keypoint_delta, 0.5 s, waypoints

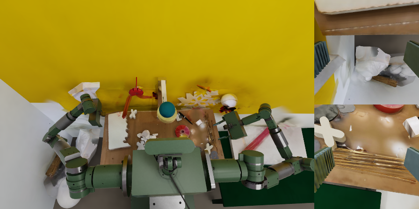R 386 1007 397, -63 78 -4, -21 -12 97, 86. L -380 1041 497, 0 100 3, 6 3 -100, 86. Camera 1094, 0 86 51, 100 0 0

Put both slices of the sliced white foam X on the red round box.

R439492487629532489525541421 L500500500500500504500500496
